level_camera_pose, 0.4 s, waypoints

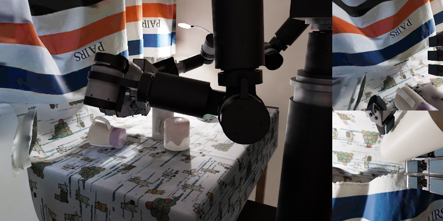R -97 244 1176, -50 31 81, 84 39 37, 49, tips -108 -56 137, -128 -134 132, -87 -134 134, -63 -152 127. L -162 202 873, -96 12 25, 20 -30 93, 114, tips -110 42 144, -160 173 129, -135 196 128, -108 214 121. Camera 377, 0 26 96, 100 0 0
R476561544450531581584539537049t500500500i500500500m500500500r500500500 L460551468404512525520470593114t500500500i500500500m500500500r500500500

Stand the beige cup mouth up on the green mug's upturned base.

R480557544459529587582554520047 Lt501501500i501499500r501499501
